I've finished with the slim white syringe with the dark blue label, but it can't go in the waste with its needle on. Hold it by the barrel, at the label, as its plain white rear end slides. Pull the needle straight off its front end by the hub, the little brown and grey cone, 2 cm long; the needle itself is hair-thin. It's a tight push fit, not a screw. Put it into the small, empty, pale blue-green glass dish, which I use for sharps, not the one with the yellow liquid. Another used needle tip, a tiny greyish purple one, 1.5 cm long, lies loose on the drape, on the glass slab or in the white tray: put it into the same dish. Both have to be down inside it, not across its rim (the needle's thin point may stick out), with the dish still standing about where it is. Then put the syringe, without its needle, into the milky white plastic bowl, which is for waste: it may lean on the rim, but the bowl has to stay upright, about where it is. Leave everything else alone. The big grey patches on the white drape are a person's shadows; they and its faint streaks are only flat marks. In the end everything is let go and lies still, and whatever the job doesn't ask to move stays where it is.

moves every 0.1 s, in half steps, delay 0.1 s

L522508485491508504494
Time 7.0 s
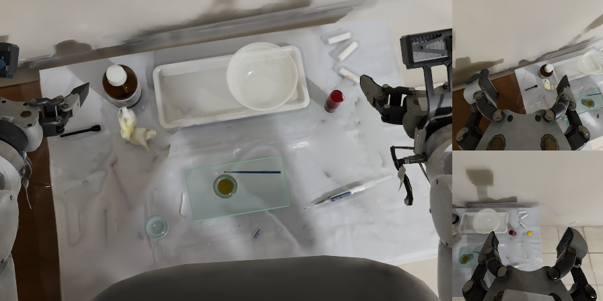C578 R560704324486558580599500517121e575701202 L438700319508557582599501490121e432696196

L542516471484518508494
L570520455476528515485
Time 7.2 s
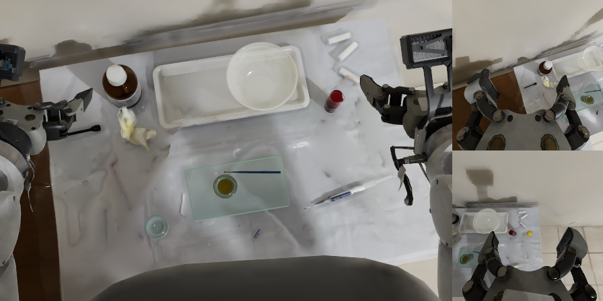C578 R560704324486558580599500517121e575701202 L441702317510561579599502486118e431696196

L588526440467534519488
L594526440467538519482
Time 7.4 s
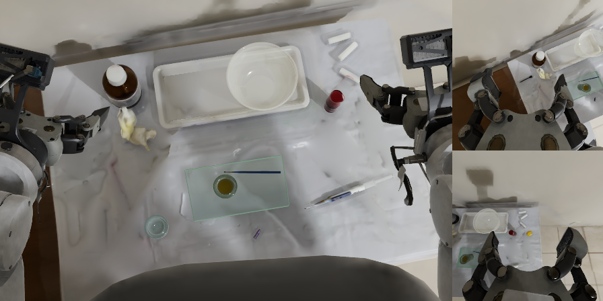C578 R560704324486558580599500517121e575701202 L448705311514570570597505475109e430696198

L589522445469536517488e429484557
L579522451472532516481e334438597
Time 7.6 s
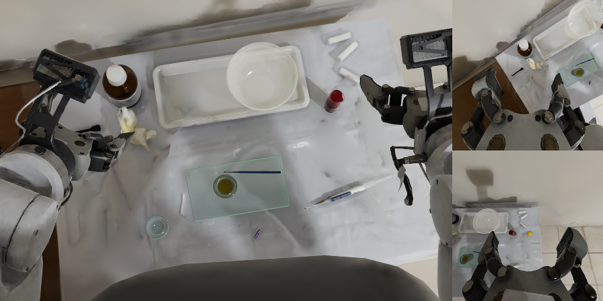C578 R560704324486558580599500517121e575701202 L455707306517577561593508465102e429696201

L566522454475532519487
L554526455476532523481
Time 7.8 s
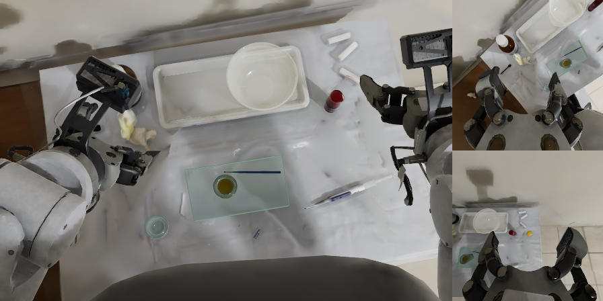C578 R560704324486558580599500517121e575701202 L466710300521585548588505452088e411689213

L565526452475532521487
L572526449472536522482e477392651
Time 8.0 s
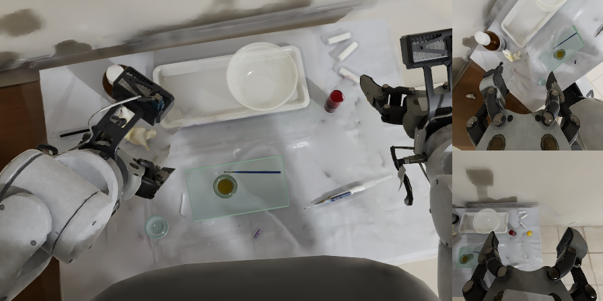C578 R560704324486558580599500517121e575701202 L473713294520591537582506443077e400679226

L579528445468538523488e518398652
L580528447477524519482
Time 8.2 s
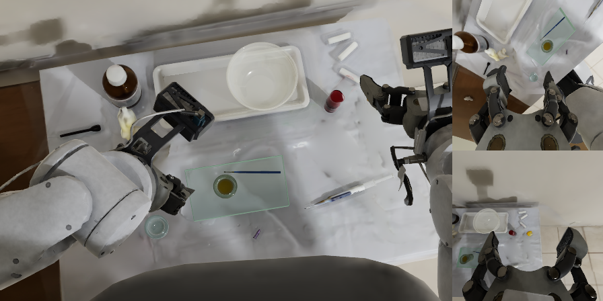C578 R560704324486558580599500517121e575701202 L481716288518596523573503432066e399670240

L589528443485510513487
L598534431490494506481e583490565
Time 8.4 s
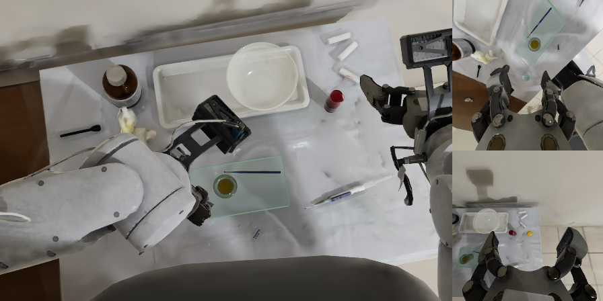C578 R560704324486558580599500517121e575701202 L489719282513598515569502428056e405664251

L598534435497482503487e589500550
L583552445499482504482
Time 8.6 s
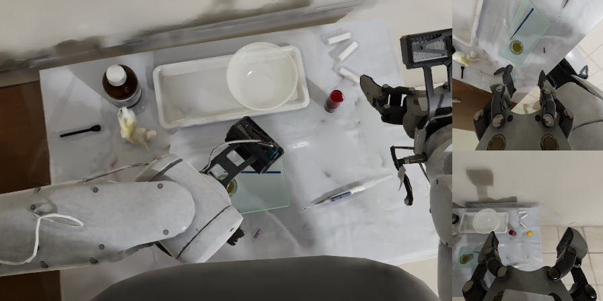C578 R560704324486558580599500517121e575701202 L497721277511599513572501430048e411664256

L571570459498482501488
L540576479498482501486
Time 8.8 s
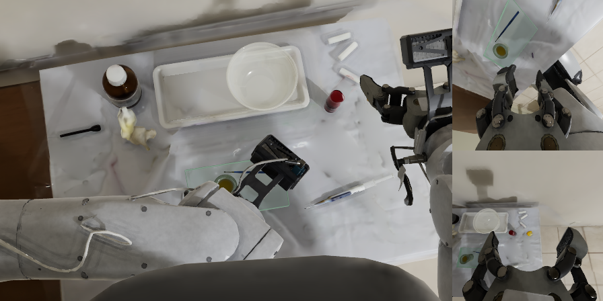C578 R560704324486558580599500517121e575701202 L507727271509599514578502437034e422666259

L518570492498486501491e525524489
L504550501498490501492e512510494
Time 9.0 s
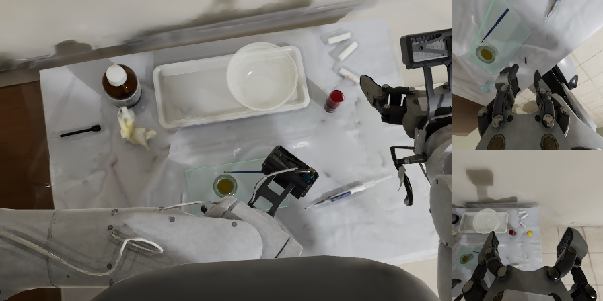C578 R560704324486558580599500517121e575701202 L511735270508599514581501442026e426670258

L501534502500494502500
L502516500
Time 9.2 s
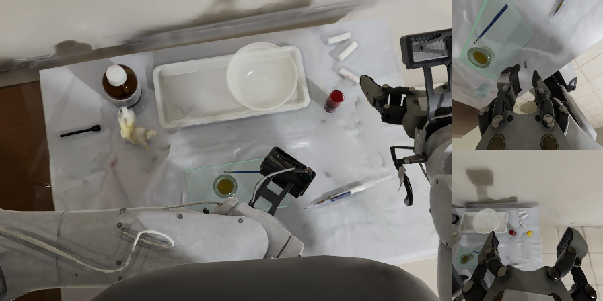C578 R560704324486558580599500517121e575701202 L511739270507599514583502445022e427671257

L501506496
hold
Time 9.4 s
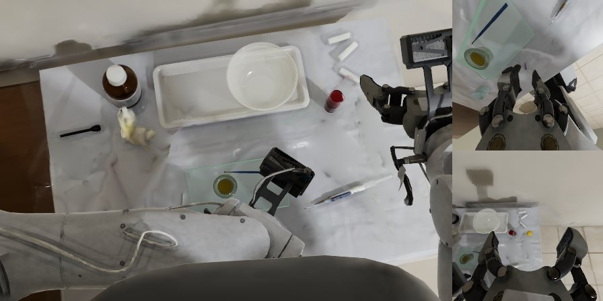C578 R560704324486558580599500517121e575701202 L511740270507599514584502445021e427671257

hold
L500506500
L498512500
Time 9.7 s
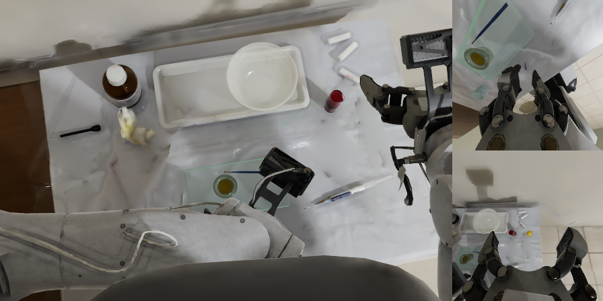C578 R560704324486558580599500517121e575701202 L511740270507599514584502445021e427671257

L498514500
L498514501
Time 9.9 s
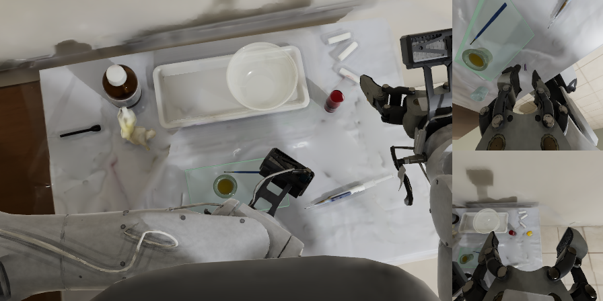C578 R560704324486558580599500517121e575701202 L511742270507599514584502445021e427672256

L495514503
L498512501
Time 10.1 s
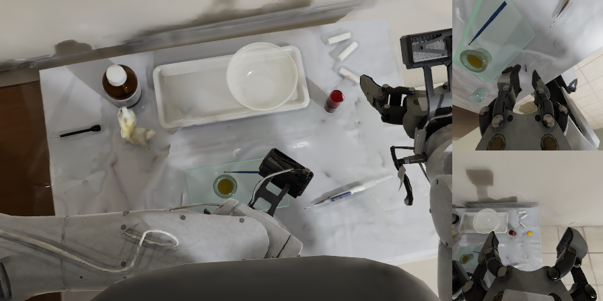C578 R560704324486558580599500517121e575701202 L511743271507599514584502445021e427673256

L498514501
L500516502
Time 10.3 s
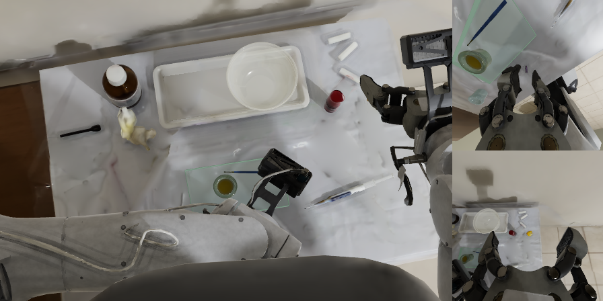C578 R560704324486558580599500517121e575701202 L511744271507599514584502445021e427673255

L500514500
L502510500
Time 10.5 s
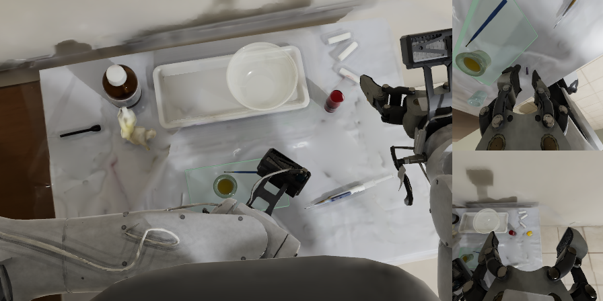C578 R560704324486558580599500517121e575701202 L511745271507599514584502445021e427674255

L502510500
L502510500
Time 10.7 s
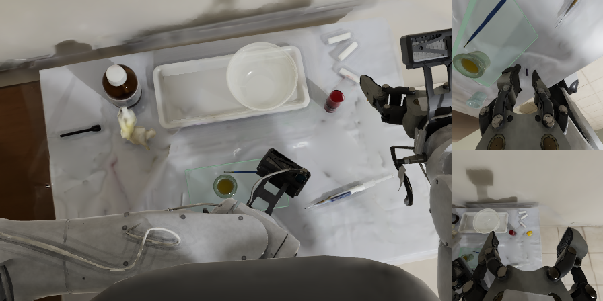C578 R560704324486558580599500517121e575701202 L511746271507599514584502445021e427674254

L502508499
L502506499
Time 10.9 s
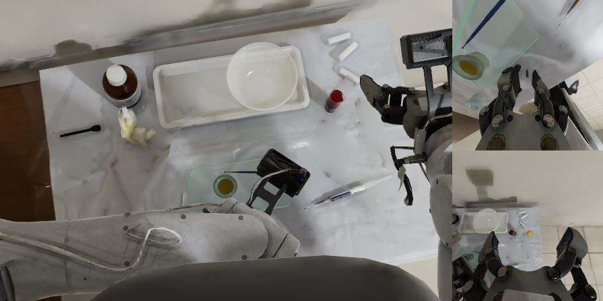C578 R560704324486558580599500517121e575701202 L511747272507599514584502445021e428674254

L500500500
hold
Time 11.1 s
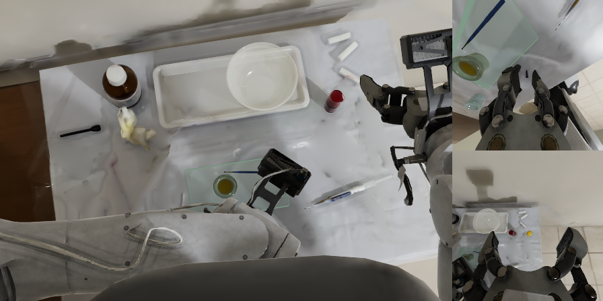C578 R560704324486558580599500517121e575701202 L511747272507599514584502445021e428675254

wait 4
L500500500500500500480
L500500500500500500480
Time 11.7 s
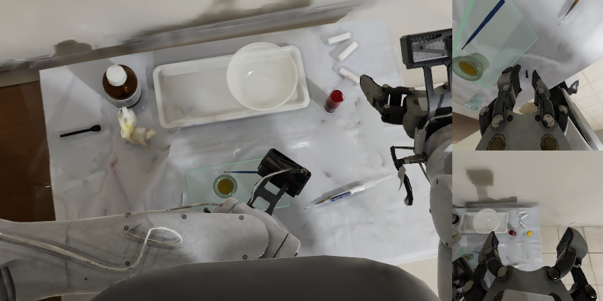C578 R560704324486558580599500517121e575701202 L511747272507599514584502445016e428675254

L500500500500500500490
hold
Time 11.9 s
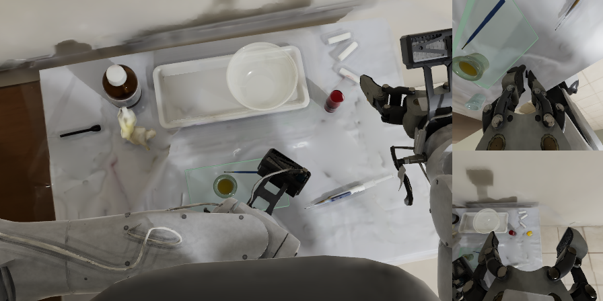C578 R560704324486558580599500517121e575701202 L511747272507599514584502445004e428675254

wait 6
R499506487497488495495 L500488498
R496512474496476491495 L499476496
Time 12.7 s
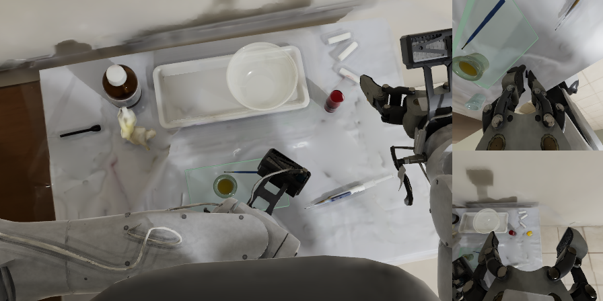C578 R559704324485558580598500518121e576701201 L511747271507599514584502445004e428674254

R501520459493462486486 L497460497
R500526449490450481489 L492452498
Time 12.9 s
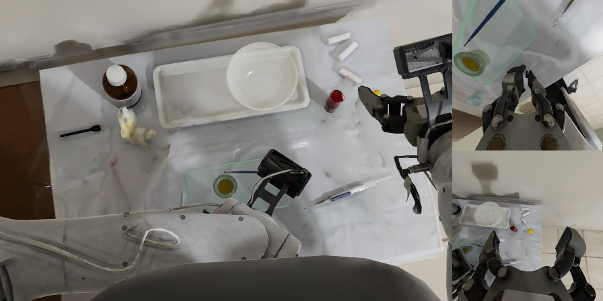C578 R558706321478560577595497530116e579700200 L511744271507599514584502445004e427673255

R505530446489448479483 L485452503502502499498
R505530446489450479489 L478454505
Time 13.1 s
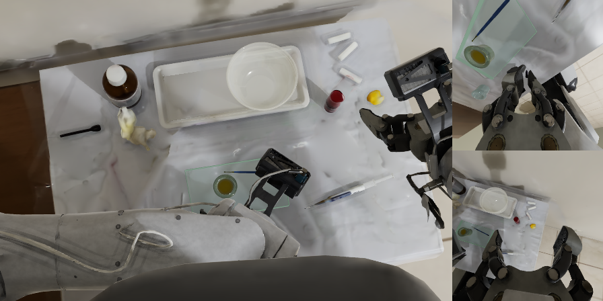C578 R557708315467564569588493548106e586698199 L510740270507599514583502445004e426671257

R505532446489450477484 L465462508502502499498
R505530446491448477489 L461466509
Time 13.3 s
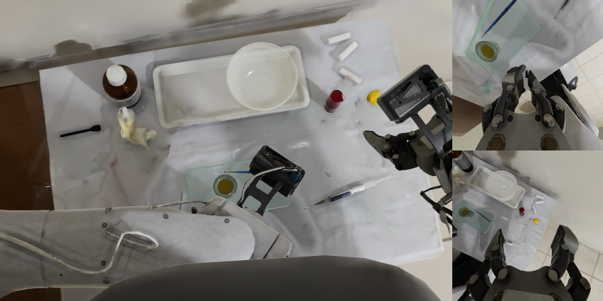C578 R556711310460569560576489564097e593695198 L507735270507599514583502444004e422669257

R505530446489448479483 L455476510e455466506
R505532446489448479488e594436520 L453482507500502500498e454464504
